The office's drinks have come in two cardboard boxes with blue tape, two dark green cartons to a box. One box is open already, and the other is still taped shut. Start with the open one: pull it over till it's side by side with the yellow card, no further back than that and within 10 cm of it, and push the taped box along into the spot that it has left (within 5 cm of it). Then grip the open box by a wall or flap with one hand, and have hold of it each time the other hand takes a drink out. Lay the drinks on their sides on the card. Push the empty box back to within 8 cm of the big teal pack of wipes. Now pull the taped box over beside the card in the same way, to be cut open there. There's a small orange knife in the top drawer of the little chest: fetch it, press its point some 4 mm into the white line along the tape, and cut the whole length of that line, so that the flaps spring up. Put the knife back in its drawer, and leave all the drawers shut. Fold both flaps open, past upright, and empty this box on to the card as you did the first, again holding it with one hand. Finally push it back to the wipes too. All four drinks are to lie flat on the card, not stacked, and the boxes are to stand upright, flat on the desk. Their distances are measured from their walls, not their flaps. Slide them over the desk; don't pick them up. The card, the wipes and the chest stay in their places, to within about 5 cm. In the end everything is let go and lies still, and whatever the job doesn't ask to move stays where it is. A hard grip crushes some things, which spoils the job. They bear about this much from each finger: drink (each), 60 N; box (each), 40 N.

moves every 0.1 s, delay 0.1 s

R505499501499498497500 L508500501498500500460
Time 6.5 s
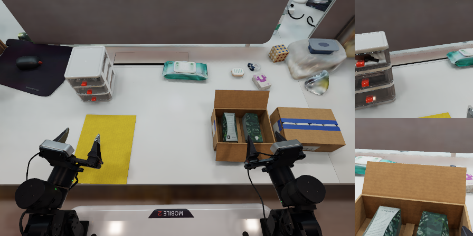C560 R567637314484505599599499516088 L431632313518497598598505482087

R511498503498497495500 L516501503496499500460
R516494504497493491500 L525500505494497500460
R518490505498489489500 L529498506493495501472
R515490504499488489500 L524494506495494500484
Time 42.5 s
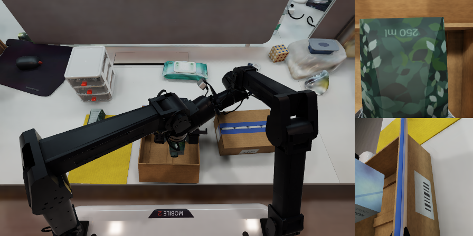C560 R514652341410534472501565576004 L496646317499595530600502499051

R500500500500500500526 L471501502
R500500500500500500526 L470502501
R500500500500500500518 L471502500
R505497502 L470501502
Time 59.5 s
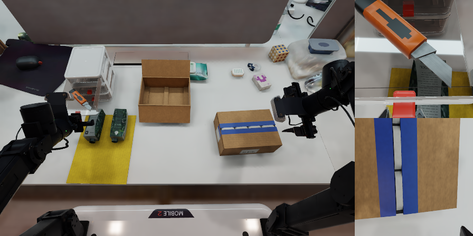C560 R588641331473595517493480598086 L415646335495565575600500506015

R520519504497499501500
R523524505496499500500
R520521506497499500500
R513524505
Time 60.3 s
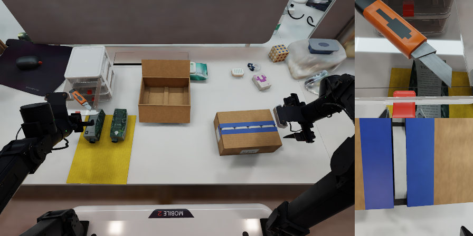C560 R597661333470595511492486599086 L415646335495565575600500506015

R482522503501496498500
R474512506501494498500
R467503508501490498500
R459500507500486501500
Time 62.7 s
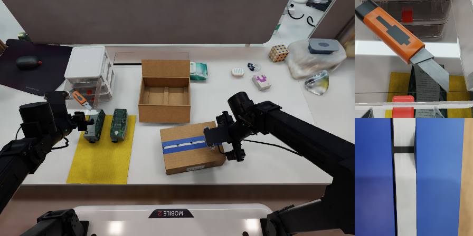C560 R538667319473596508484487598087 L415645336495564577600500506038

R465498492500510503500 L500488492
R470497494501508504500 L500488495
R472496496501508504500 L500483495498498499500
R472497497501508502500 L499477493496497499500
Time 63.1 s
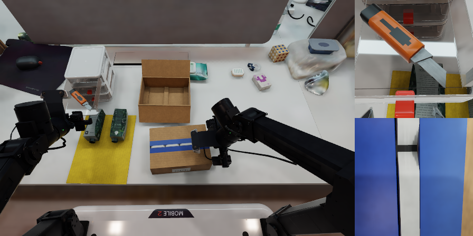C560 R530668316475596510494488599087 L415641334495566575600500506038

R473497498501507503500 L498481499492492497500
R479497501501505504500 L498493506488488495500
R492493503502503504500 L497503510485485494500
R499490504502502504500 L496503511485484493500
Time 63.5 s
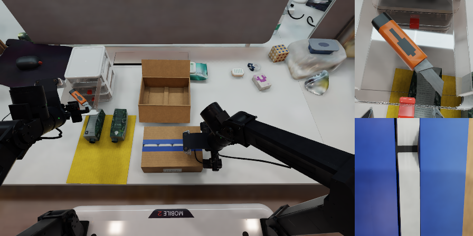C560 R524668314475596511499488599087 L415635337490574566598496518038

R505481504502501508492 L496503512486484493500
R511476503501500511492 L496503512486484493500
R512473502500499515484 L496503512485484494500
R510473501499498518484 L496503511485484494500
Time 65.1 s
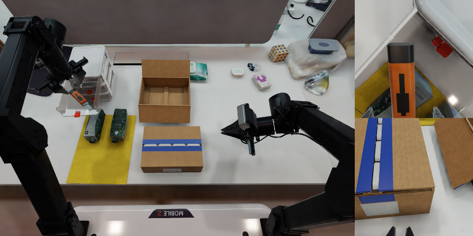C560 R540647322408540507507498600003 L411637357490599510568500573038

R503493503501499511500 L500501496
R505493503500499512500 L500501496
R504493503500499511500 L500501497
R503494502500500510500 L500501498
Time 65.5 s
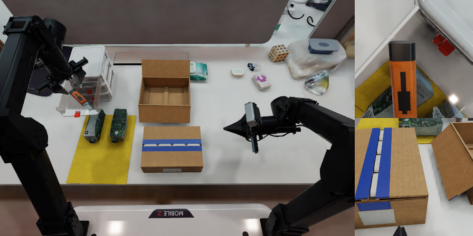C560 R541645324404527506506499600000 L411637356490599508568501573038

R503494502501500510500
R502495502501500507500
R500496500500500503500
R499496500
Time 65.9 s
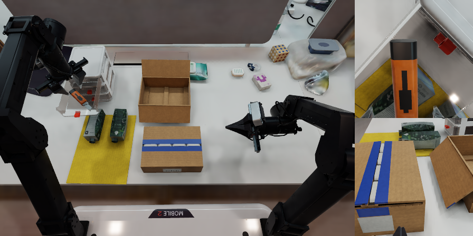C560 R542644325402520506506499600000 L411637356490599508568501573038

R499497500
R499497500
R499497499
R499498499
R500499500
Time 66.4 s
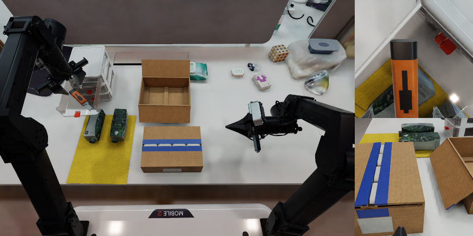C560 R542644325402520506506499600000 L411637356490599508568501573038

hold
hold
hold
hold
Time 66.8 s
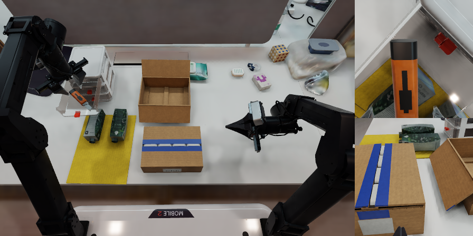C560 R542644325402519506506499600000 L411637356490599508568501573038

L502509498497500497500
L504519496494500493500
L503522497493500493500
L502518499495501494500
L502515500497501496500
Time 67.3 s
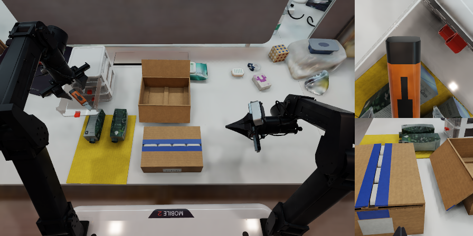C560 R542644325402519506506500600000 L412645355498600500567501574038

L501515500497501496500
L501509502499501498461
L500504502500501499461
L501499502501501500476
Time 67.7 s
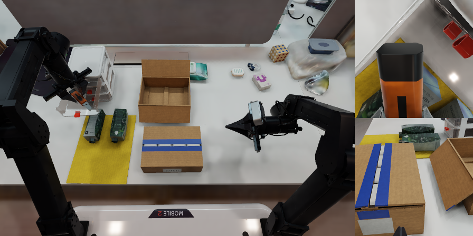C560 R542644325402519506506500600000 L412649354501600497567502574024

L501499502501501500477
L501499502501501500477
L501496502
L501492503502501501490
L502481502504500504490
L502472501506500507490
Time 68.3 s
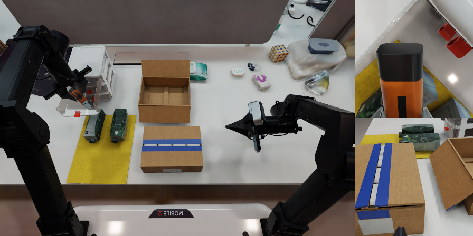C560 R542644325402519506506500600000 L412646356500600499568501574024

L499462500510500511490
L497456498512499513490
L495463498511499511490
L494473498508499509490
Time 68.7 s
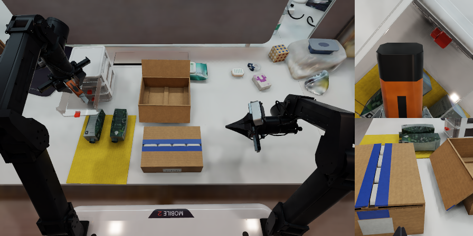C560 R542644325402519506506500600000 L413633355487598511568501573024

L496486499504499505490
L497494500502499503490
L498496500
L498496500
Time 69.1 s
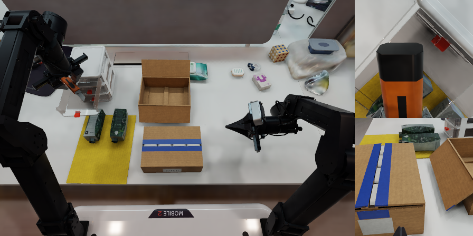C560 R542644325402519506506500600000 L412630355483598514568501573024

L498496500
L498496500
L499496500
L499497500
hold
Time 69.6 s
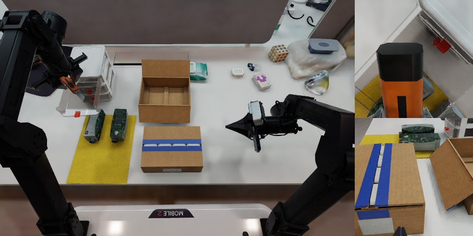C560 R542644325402519506506500600000 L412630355482597514568502573024

hold
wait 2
L505498498503502501490
L510497496505504503490
L520493494510508506490
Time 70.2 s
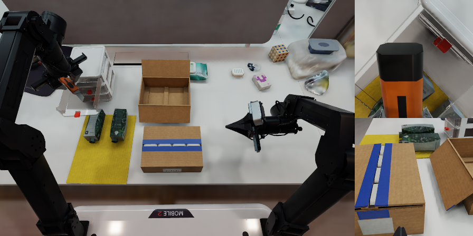C560 R542644325402519506506500600000 L413629354481597518569501572024

L528492493513510508490
L531490492515512509490
L531490492516512510490
L530492490516512511490
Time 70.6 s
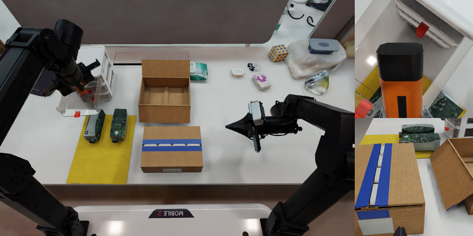C560 R542644325402519506506500600000 L425625349474589537579498561023

L531492490516512511490
L532495489516512510490
L532497489517511510490
L532501488516511510490
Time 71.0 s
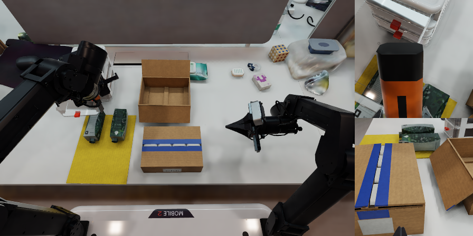C560 R542644325402519506506500600000 L438624342472577558589498546023

L531502487516511510490
L519501493511506507490
L519501493511506507490
L524504489514508509490
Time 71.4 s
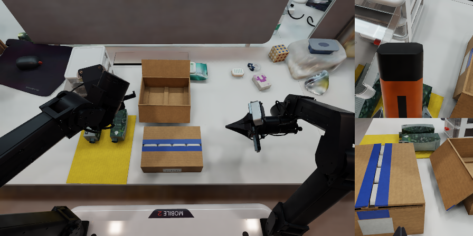C560 R542644325402519506506500600000 L447625338472563572593501536023

L521504491510507507490
L521502491511507506490
L524504486513508508490
L521504489510507507490
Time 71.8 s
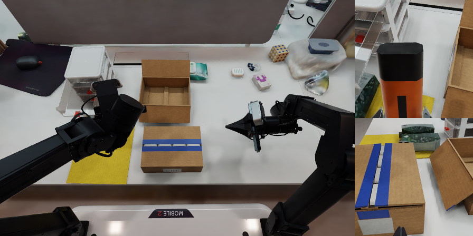C560 R542644325402519506506500600000 L457627332476550583597506524023

L520504490511506507490
L523505486514507508490
L520505488510507506490
L520503488511506506490
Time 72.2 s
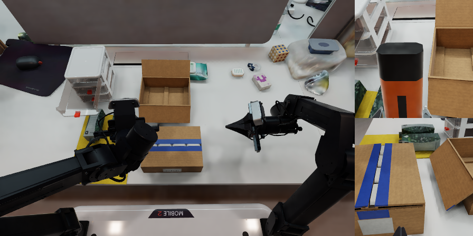C560 R542644325402519506506500600000 L465630327482537591598513514023

L522504485512507507490
L521506486510507507490
L517503489509505505490
L515503490509504505490
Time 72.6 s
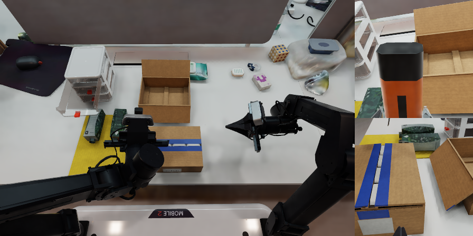C560 R542644325402519506506500600000 L472632322488524596598519507023

L514504490507504505490
L511503492506504504490
L509502494505503503490
L507502496503502502490
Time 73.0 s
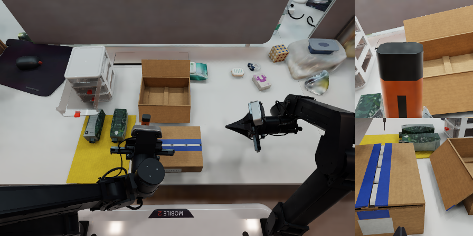C560 R542644325402519506506500600000 L477633318493516598597523503023

L506502497503502502490
L506503496503502502490
L507503495503502502490
L507503495503502502490
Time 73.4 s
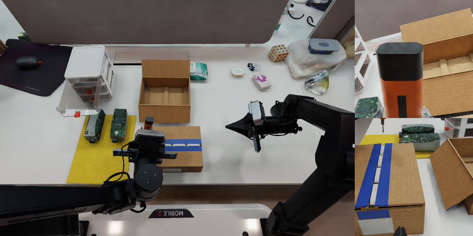C560 R542644325402519506506500600000 L479633317495512599597525502023

L505503496502502502490
L503502498
L502502499
L501503500
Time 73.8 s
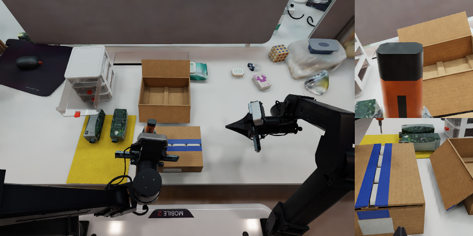C560 R542644325402519506506500600000 L480633316496510599597526502023

L501503500
L502503500
L502503499
L501502500
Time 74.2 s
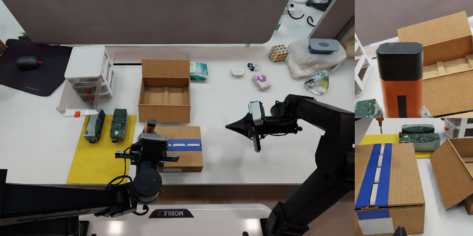C560 R542644325402519506506500600000 L480634316496510599596527501023

L501501500
hold
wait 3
L500502499501500500490
L500503499502501500490
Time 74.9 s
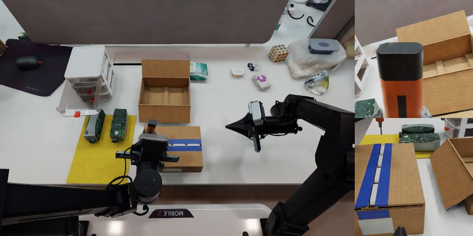C560 R542644325402519506506500600000 L480635316496510599596527501023

L499507498504501500490
L499509497505501499490
L499509497505501499490
L499506498505501498490
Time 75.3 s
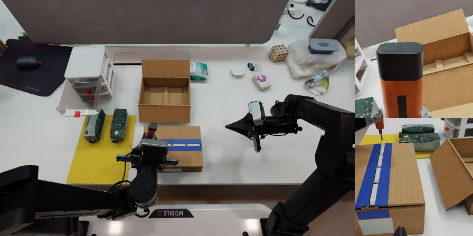C560 R542644325402519506506500600000 L480639315498505600596528501023

L500505499503500499490
L500505500
L500506500
L500506500
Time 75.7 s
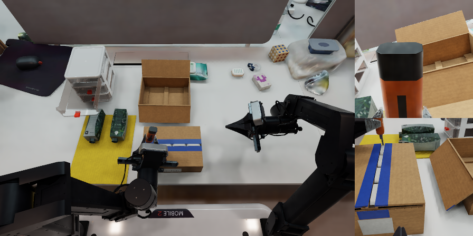C560 R542644325402519506506500600000 L480641315497503600596527502023

L500506500
L500505500
L503504499
L505504499
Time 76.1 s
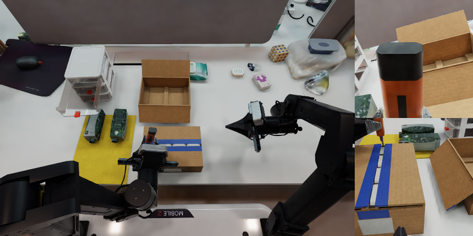C560 R542644325402519506506500600000 L480642315497502600596526503023

L510503500
L516503499
L522502499500503501490
L523502499
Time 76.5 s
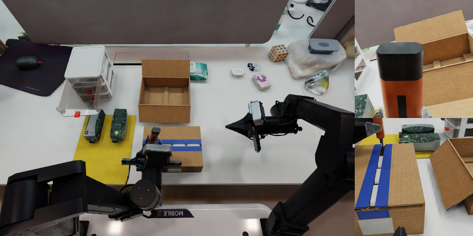C560 R542644325402519506506500600000 L484642315496502600596526503023

L523502499
L521503499
L514503500
L512503500
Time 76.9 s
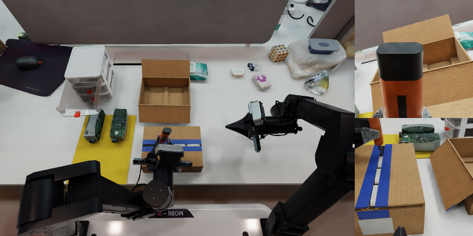C560 R542644325402519506506500600000 L491642315496502600596526504023

L514503499
L514503498499503501490
L513502499499503501490
L511503499
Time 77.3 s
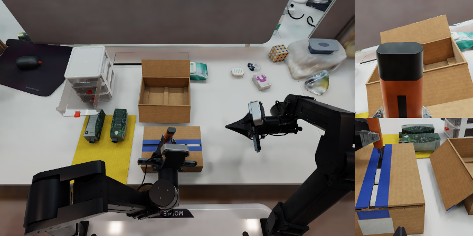C560 R542644325402519506506500600000 L494642315496503600596527503023

L510503499
L510503499
L508503499
L505503499
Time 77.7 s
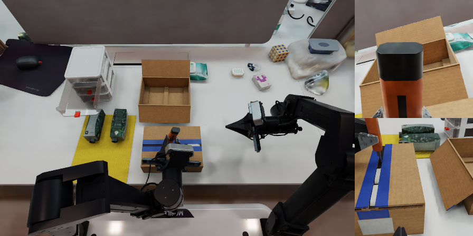C560 R542644325402519506506500600000 L497642315497503600596526503023

L504503499
L503503499
L503503499
L503503499
L503503499
L502503499
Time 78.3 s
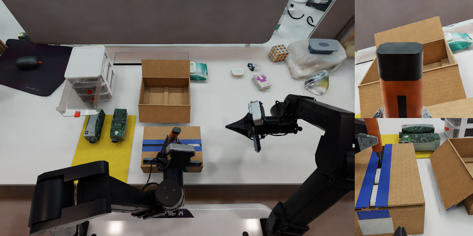C560 R542644325402519506506500600000 L497642315497503600596527502023

L502502499
L502502499
L502502500
L502502500
L502502500
L501502500
L502502500
L502502499
L502502500
L501502500
L505502500
L509502500
L517502499
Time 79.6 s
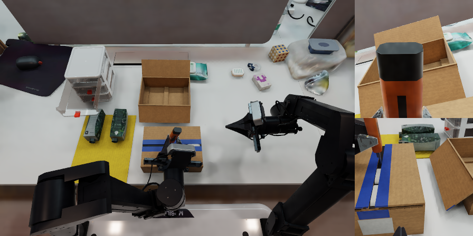C560 R542644325402519506506500600000 L499642315497503600596527503023

L521502499
L523502499
L523502500
L526502499
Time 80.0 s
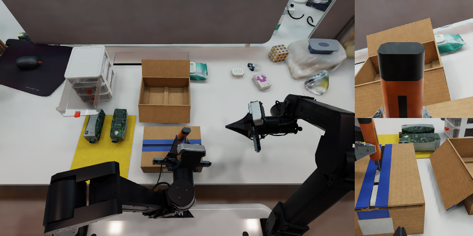C560 R542644325402519506506500600000 L507642315496503600596527503024

L526502499
L524502499
L522502500
L520502500
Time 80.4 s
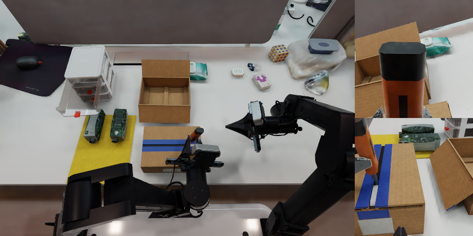C560 R542644325402519506506500600000 L516642315497503600596527502024

L520502500
L520502499
L520502499
L518497499
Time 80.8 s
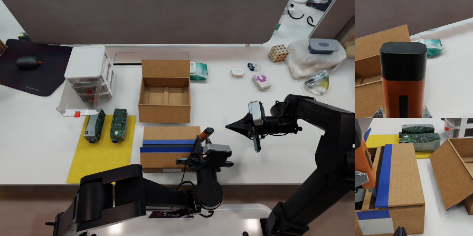C560 R542644325402519506506500600000 L523642315497503600596527502024

L516493500
L511480500
L506466502
L500450503
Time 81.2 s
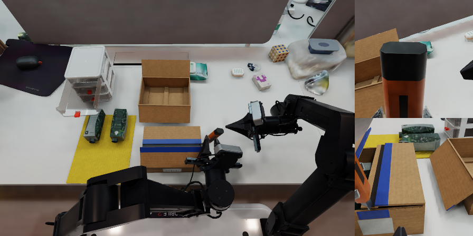C560 R542644325402519506506500600000 L529639314500503600595530499024

L496442503501498498490
L495452502
L495464502
L495480502
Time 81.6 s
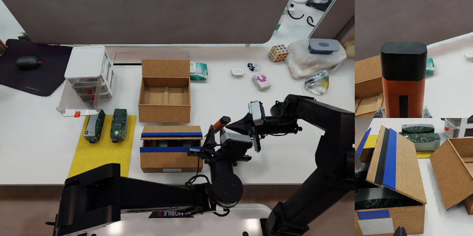C560 R542644325402519506506500600000 L529623315500503600596529499024

L494487502
L494491502500497498490
L494491502500497498490
L494490502500498498490
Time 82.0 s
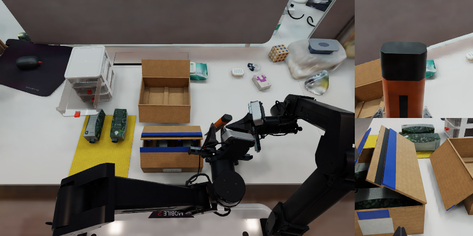C560 R542644325402519506506500600000 L529623315500503600595530499024

L494490502500498497490
L496492502500498497490
L498497501
L499499501
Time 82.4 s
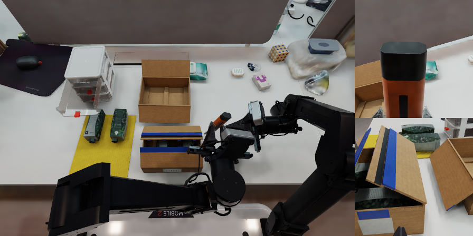C560 R542644325402519506506500600000 L528620315498503600596528501024

hold
hold
L492499504498498499490
L484499508495496497490
L473499514492494495490
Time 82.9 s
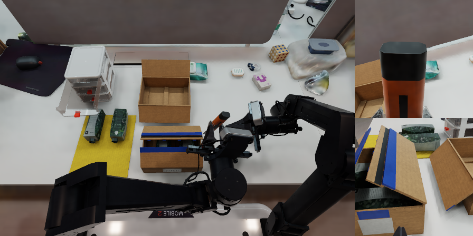C560 R542644325402519506506500600000 L526619316496505600597526502024

L467502516490493494490
L468505515491493495490
L467507514490493495490
L465506514490493494490
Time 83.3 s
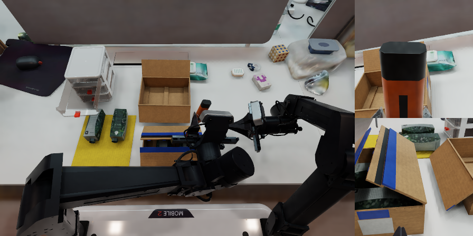C560 R542644325402519506506500600000 L514619323489518598598519508024

L464503513490492494490
L464502514491492494490
L464503515490492494490
L465502514491492494490
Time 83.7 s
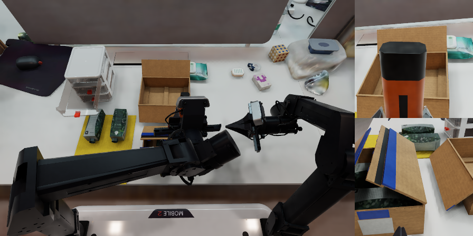C560 R542644325402519506506500600000 L501619328482532593598511515024

L465502514491492495490
L465503514490493495490
L466503513491493495490
R496502497 L465503513491493495490
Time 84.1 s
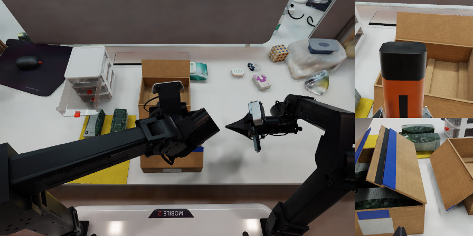C560 R542644325402519506506500600000 L488620334476545586597505525024

R491504495500499499500 L465504513490493495490
R490504495 L466504513490493496490
R484508493500498497500 L466504512490493496490
R478512489500497496500 L465505512490493495490
